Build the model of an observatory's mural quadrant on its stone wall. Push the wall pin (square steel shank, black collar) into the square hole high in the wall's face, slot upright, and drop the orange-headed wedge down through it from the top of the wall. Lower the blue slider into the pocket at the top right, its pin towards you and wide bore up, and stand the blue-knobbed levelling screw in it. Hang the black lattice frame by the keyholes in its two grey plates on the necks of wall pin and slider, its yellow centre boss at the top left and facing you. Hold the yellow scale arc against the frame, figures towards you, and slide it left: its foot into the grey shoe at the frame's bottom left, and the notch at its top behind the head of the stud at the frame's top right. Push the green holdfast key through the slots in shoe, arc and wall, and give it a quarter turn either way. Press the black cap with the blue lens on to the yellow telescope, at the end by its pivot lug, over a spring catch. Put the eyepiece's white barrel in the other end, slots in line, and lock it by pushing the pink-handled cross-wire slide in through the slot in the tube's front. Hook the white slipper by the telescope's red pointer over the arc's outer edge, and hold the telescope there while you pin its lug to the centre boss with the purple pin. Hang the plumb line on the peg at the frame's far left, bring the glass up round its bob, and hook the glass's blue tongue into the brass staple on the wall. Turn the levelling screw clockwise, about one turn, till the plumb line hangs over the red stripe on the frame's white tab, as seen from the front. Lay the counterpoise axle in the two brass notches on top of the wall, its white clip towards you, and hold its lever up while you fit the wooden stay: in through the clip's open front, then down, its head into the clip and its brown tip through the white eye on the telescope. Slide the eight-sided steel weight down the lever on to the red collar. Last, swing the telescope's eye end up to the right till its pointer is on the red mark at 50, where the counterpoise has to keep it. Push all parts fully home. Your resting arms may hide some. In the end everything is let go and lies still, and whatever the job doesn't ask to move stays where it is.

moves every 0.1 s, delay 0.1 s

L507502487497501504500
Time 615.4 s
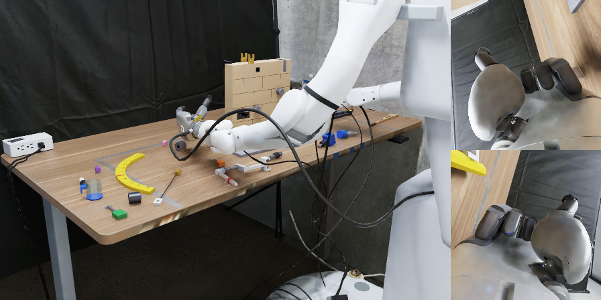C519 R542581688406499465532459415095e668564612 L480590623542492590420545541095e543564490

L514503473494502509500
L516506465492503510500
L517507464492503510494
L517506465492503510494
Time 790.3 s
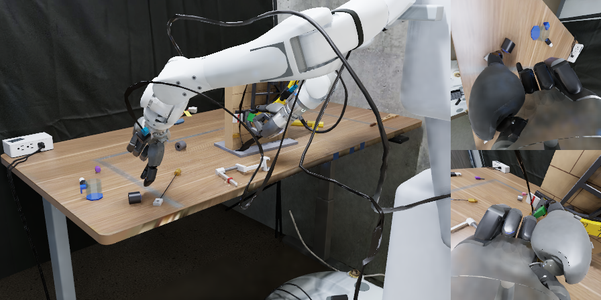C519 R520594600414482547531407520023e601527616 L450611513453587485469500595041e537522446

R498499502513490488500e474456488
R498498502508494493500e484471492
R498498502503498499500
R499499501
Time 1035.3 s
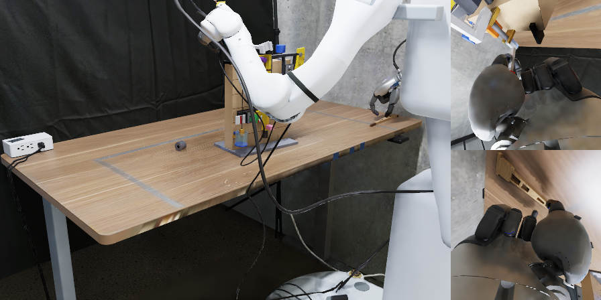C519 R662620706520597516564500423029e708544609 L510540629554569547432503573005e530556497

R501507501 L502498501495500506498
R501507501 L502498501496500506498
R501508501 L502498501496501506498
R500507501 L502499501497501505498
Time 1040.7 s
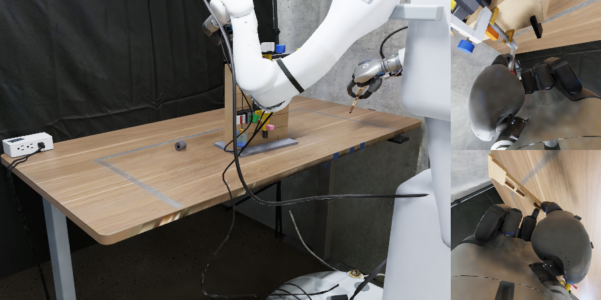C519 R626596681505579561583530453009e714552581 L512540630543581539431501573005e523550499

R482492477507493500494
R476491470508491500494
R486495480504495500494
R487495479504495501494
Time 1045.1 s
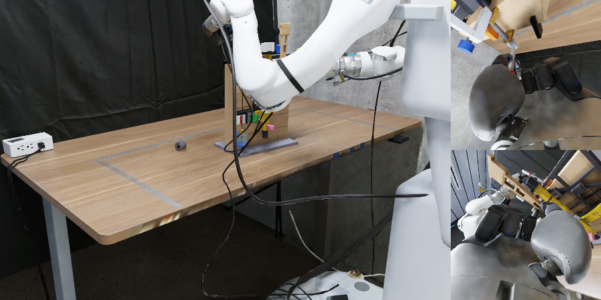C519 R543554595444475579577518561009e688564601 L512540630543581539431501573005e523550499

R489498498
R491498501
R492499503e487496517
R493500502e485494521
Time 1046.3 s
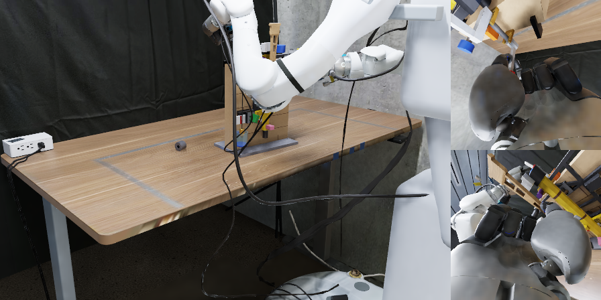C519 R537554596443473577577516562009e677561614 L512540630543581539431501573005e523550499

hold
hold
hold
hold
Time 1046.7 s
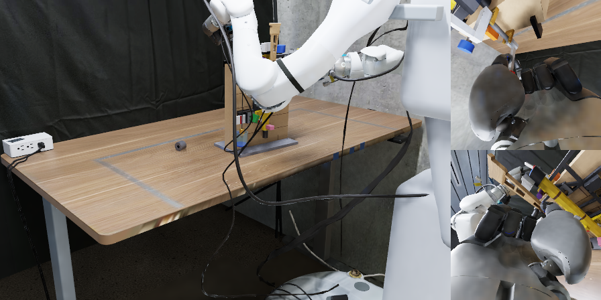C519 R537554596443473577576516562009e677561615 L512540630543581539431501573005e523550499

hold
R498500501500498500495
R497499502500497500495
R496499504500496500495
R496500504500495500495e500485520
R497500504500497500495e497487519
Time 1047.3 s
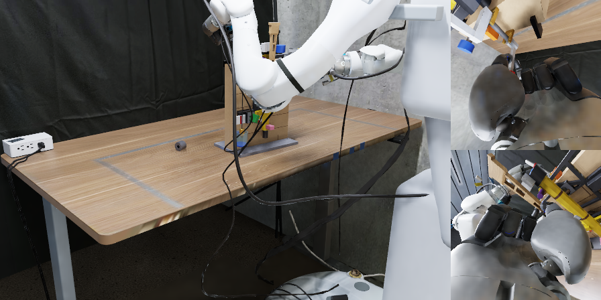C519 R536554596439474575573517566009e677559617 L512540630543581539431501573005e523550499

R497499505
R497499503
R498501503
R498501503
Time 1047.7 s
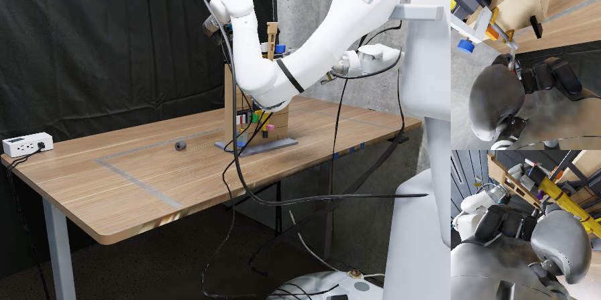C519 R535554597438474574573517566009e677556621 L512540630543581539431501573005e523550499

R498500503
R497500503e496495508
R497500504e495494509
R497500505
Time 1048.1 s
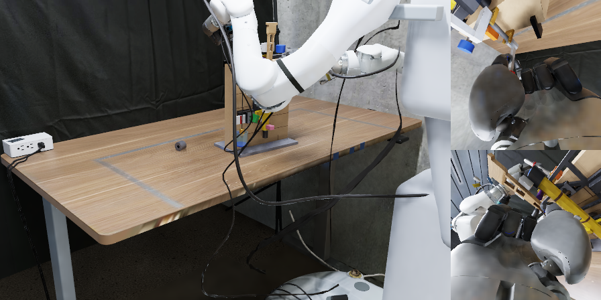C519 R534554598438474574573517567009e676555623 L512540630543581539431501573005e523550499

R497500505
R498501503
R499500502
hold
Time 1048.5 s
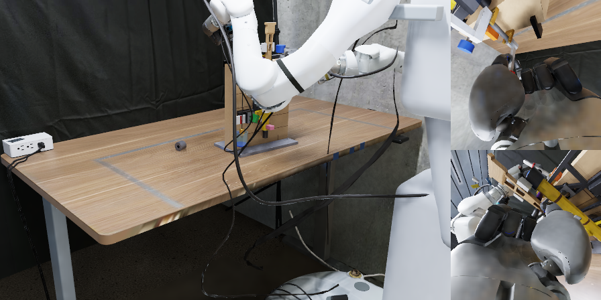C519 R534554600438474574573517566009e675554624 L512540630543581539431501573005e523550499

hold
R498503501501499499495
R498506502
R499508501
R499509500
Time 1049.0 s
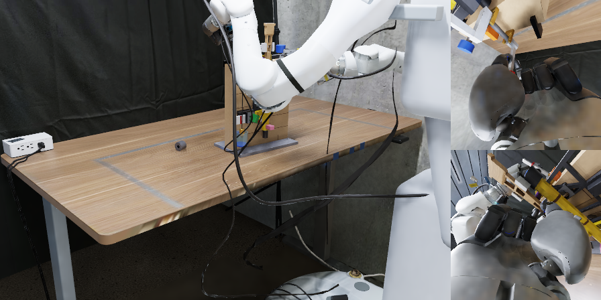C519 R533555600438473574572516567009e675554624 L512540630543581539431501573005e523550499

R500510499
R500510499
R500510499e500497504
R500510499e499496505
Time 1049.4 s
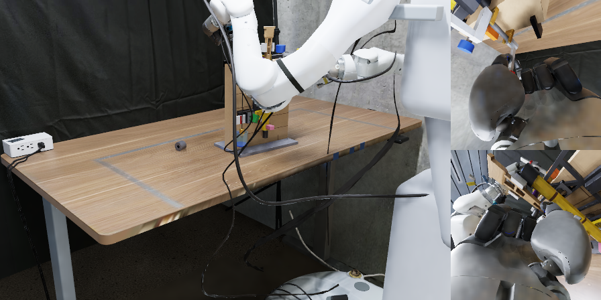C519 R533558600438474574572516567009e676554624 L512540630543581539431501573005e523550499

R500505501
hold
hold
hold
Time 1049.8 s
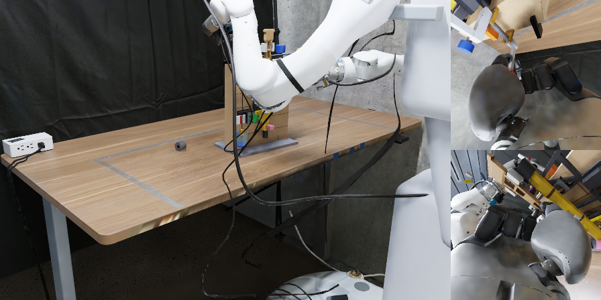C519 R533559600437474573572516567009e675553625 L512540630543581539431501573005e523550499

hold
R501502500500499499495
R501503500499499498495
R501503499
R500502499
R499503499
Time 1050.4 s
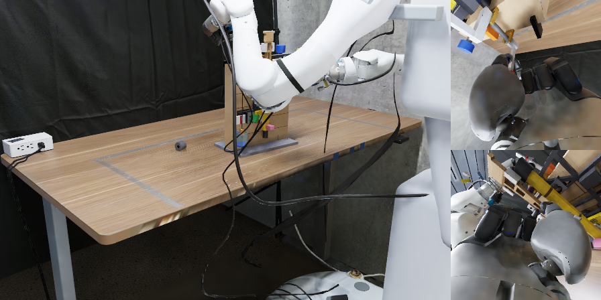C519 R534560600437475573572516567009e676553625 L512540630543581539431501573005e523550499

R499505499
R500506499
R500507499
R500508499
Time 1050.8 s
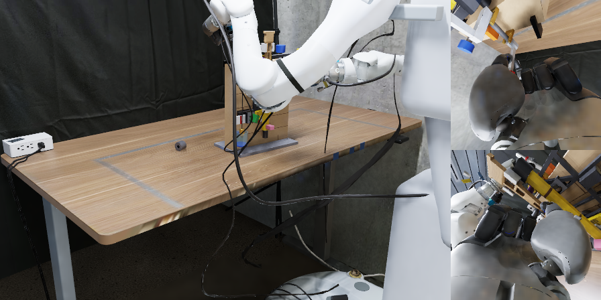C519 R533560600437474573572516568009e676553626 L512540630543581539431501573005e523550499

R500509499e497498503
R501510498e497497504
R501508499
R501506500
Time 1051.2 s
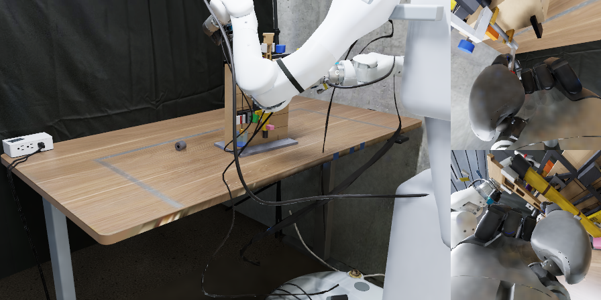C519 R533562600437475573572516568009e675552626 L512540630543581539432501573005e523550499

R501506500
R501505500
R501505500
R500504500
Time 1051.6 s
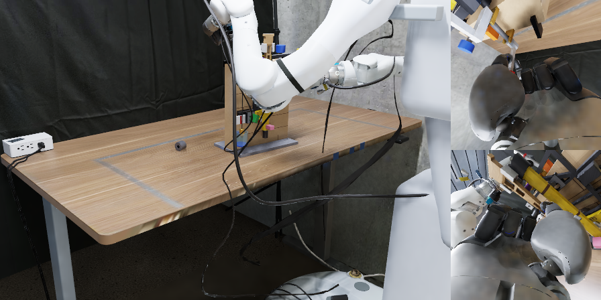C519 R533563600437475573572516568009e675552626 L512540630543581539432501573005e523550499

hold
hold
R500503500
R500504500
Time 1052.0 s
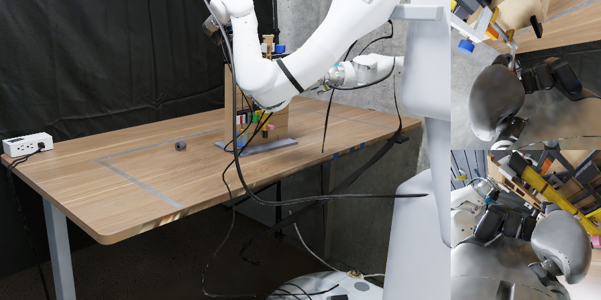C519 R533563600436475573572516568009e675552626 L512540630543581539431501573005e523550499

R500505499
R501505498
R500504500
R498503501
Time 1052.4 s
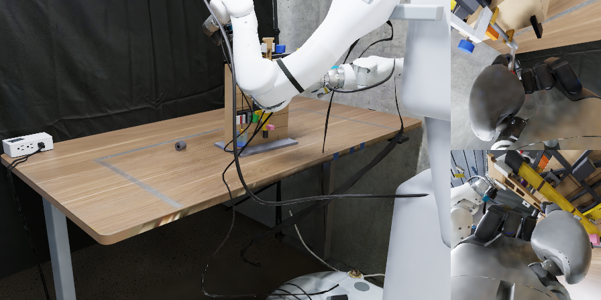C519 R534565600436475573572515568009e676553626 L512540630543581539431501573005e523550499

R499504499
R501505498
R501505499e496498504
R499503500e495497505
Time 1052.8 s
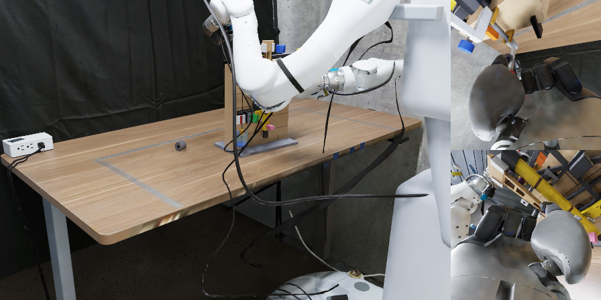C519 R534567600437475573572515568009e675553626 L512540630543581539432501573005e523550499

hold
hold
hold
hold
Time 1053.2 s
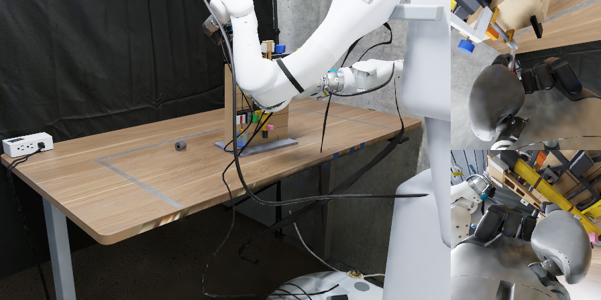C519 R533567600436475573572515568009e675552626 L512540630544581539432501573004e523550499

R500500500500501500527 L500500500500500500526
R500500500500501500527 L500500500500500500526
R500500500500500500516 L500500500500500500515
R500496499
R500497499
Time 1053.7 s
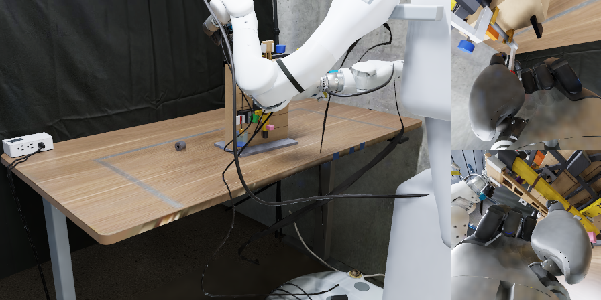C519 R534568600437475573572515567029e675552626 L512540630543581539432501573025e523550499

R500498499
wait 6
R510503491 L492496491
R520506482 L485493481
R525513479494500500500 L477493476
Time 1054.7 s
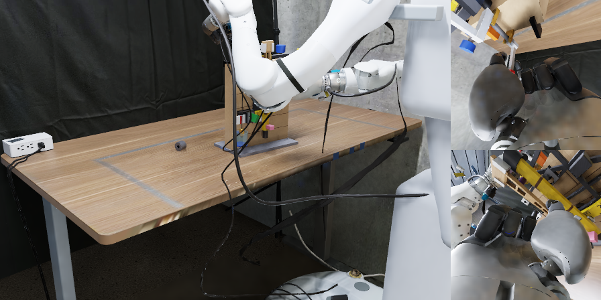C519 R537568597437474573572515568029e677552625 L510538627544581539432501573025e523549497

R524516482489501501500 L475496476
R516515493486501502500 L473508480498498502500
R509515500485501501500e507497499 L471519484496498504500
R505512505488501501500e503497502 L476521488496498504500
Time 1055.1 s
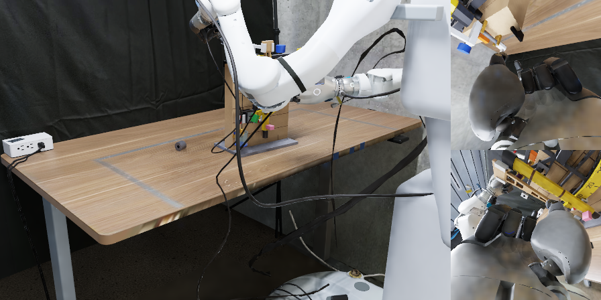C519 R543573592437486577571530563029e682553623 L500540619541583538431501573025e523548492

R503509505489501502500 L477523491496498504506
R503509506488501502500 L478527492496498504506
R503511504487501502500 L478530492495497503500
R503510505487501502500 L481533493495498503500
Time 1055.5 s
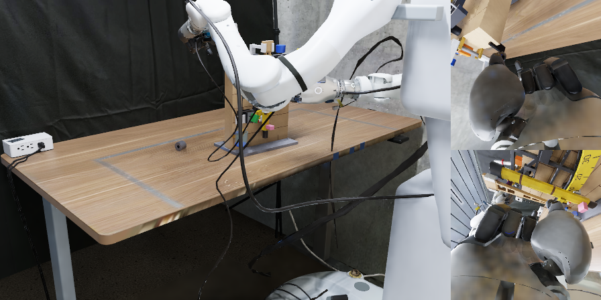C519 R544575594439498579571543556029e683552622 L490550616535587535428501570030e523547489

R503510505487501502500 L482534494496498503500
R503509505487501503500 L483534494496498503500
R504511506487502502500 L485535494495497503505
R504511506487502502500 L485535495495497503505
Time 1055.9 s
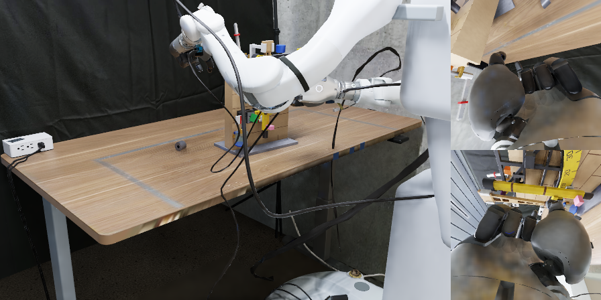C519 R546579596440511579569556545029e685553621 L482562614529591531426500567032e523548487

R503509504488501503500 L487535496496498502500
R503509505488501503500 L486535495496497502500
R503510505487502503500 L486536495496497502500
R503510505487502503500 L487535496496497502500
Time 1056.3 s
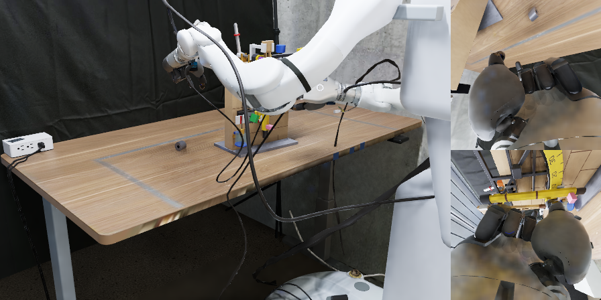C519 R547581599440522577567566533029e686554619 L476575612524593527423501564034e524548487

R503510504487502503500 L488535496496497502506
R503511504487502503500 L488535497497497502506
R503511503487502503500 L488535497497498501500
R503511504487502503500 L488536497498498501500
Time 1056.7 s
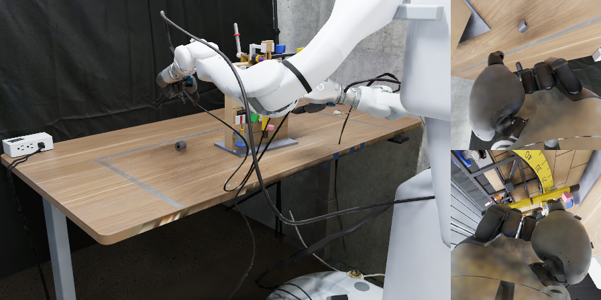C519 R548585601441533574564575518029e686556617 L470588611520595524420501561038e525550488

R503510504487502503500 L487535499498498502500
R503510504488502503500 L488534499
R502510503488503503500 L489534500498499501507
R502511503487503503500 L487534499498498501507
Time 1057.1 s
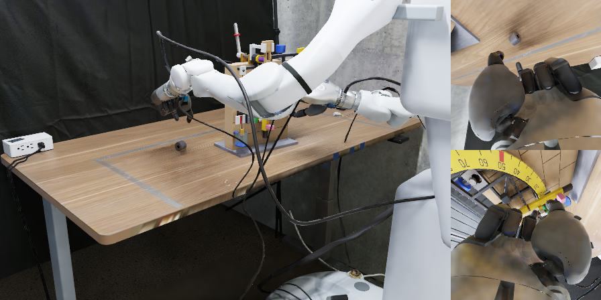C519 R549588603442543569560580502029e686557614 L464602610516596522419500558042e526551491

R502510502487503504500 L488533500499498501500
R503512504485503504500 L493520501
R503514504482504505500 L499506501
R503513504482504505500e503508485 L501498503e497497499
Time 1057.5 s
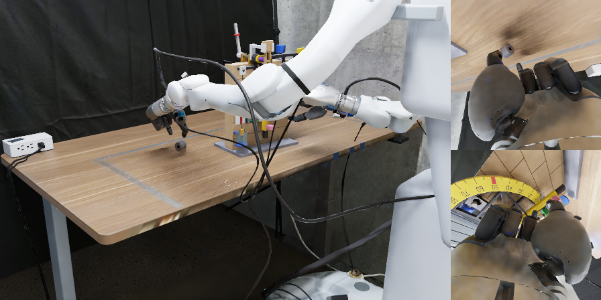C519 R550593606441554561554582481029e686560611 L461611609515597521418500557044e526552494

R503513503482504506500 L501498502
R503513504481505506500
R502514504481505505500
R501512502481504505500
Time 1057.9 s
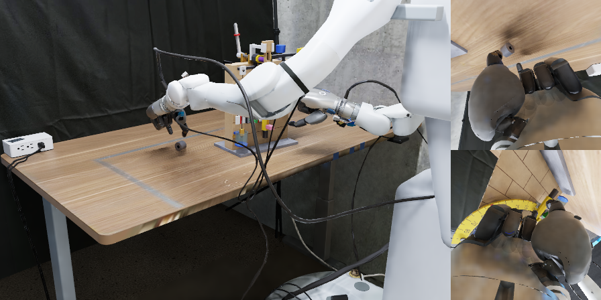C519 R551598607440563549546577456029e687562605 L461611610515597521418500557044e525552494

R501512502482504506500
R500511502482504506500
R500512502481504506500
R499510502481503507500
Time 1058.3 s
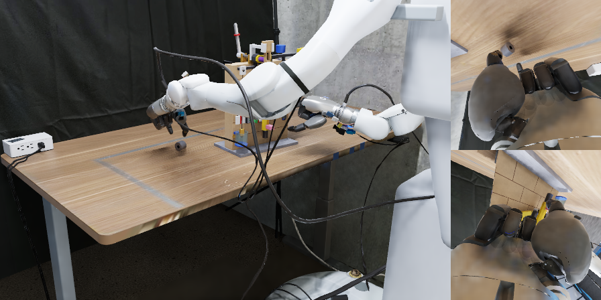C519 R551603608435569532535564432029e688564600 L461610610515596522418500557044e525552494

R499510502481503507500
R499509503482503506500
R499509503482503506500
R498508503482502507500
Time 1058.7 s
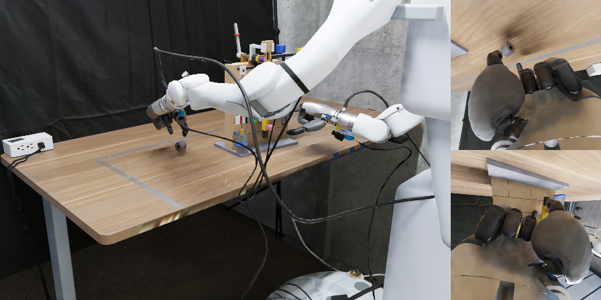C519 R550606609430570517528549417029e689565596 L461610610515596522418500557044e525551494

R498507504481502507500e504504483
R498506505481502507500e504504481
R499509505481503506500
R500508504489502503500
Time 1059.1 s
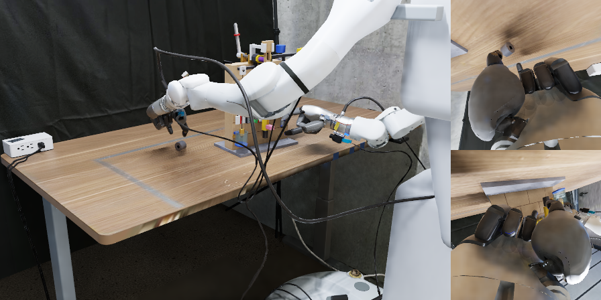C519 R549609610423564501521527406029e689566592 L461610610515596522418500557044e525551494

R498504503489501504500
R497504504484501506500
R497505505482502507500e499504485
R497506505481501507500e499504483
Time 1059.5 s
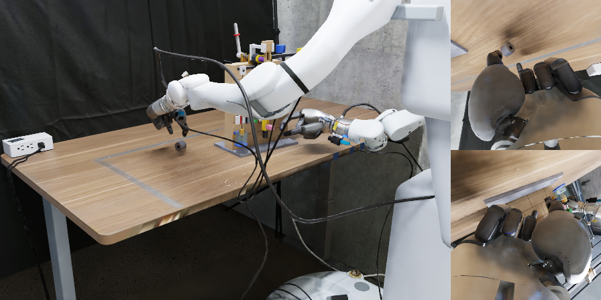C519 R548610612417555489518506402029e689567589 L461610610515596522418500557044e525551494

R500506503488501503500
R501504502
R499501498
R498501498
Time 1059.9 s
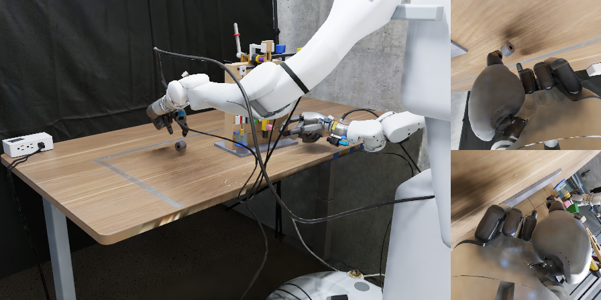C519 R549611613417553486516500401029e689568586 L461610610515596522418500557044e525551494

R499501498
R499501498
hold
hold
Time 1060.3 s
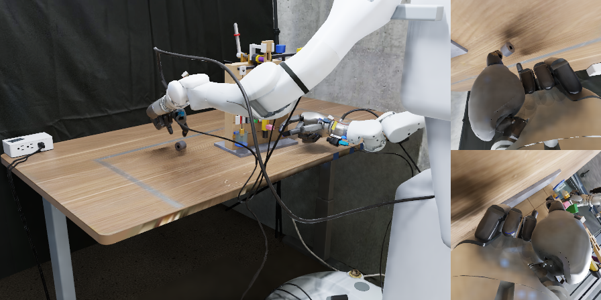C519 R548611612417553486517500401029e689568586 L461610610515596522418500557044e526552495

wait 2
L501511505
L503520509500499499500
L505518507
L504514506
L501513506
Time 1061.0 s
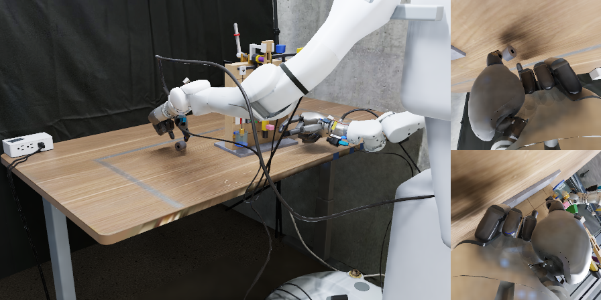C519 R548611612417553486517500401029e689568586 L462616612515596522417500556044e526553498

L502510504
L503510503
L502509503
L503509502
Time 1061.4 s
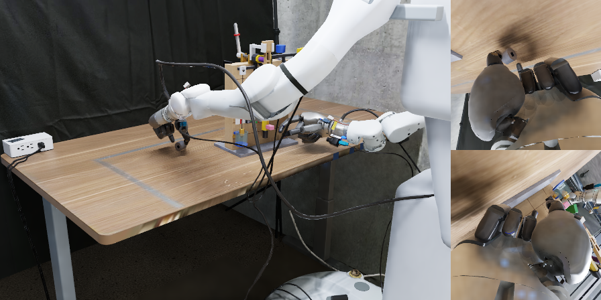C519 R548611612417553486517500401029e689568586 L462620614515596522417500556044e527553500

L503508502
L502508502
L502509502
L502507502
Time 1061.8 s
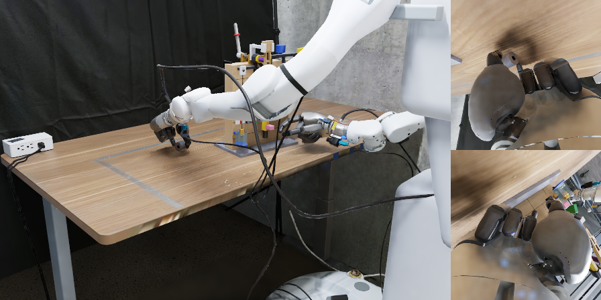C519 R548611612417553486517500401029e689568586 L463623614515596522417500556044e527554501

L502504501
L501502501
L502501502500500500483
L502500504500500499483
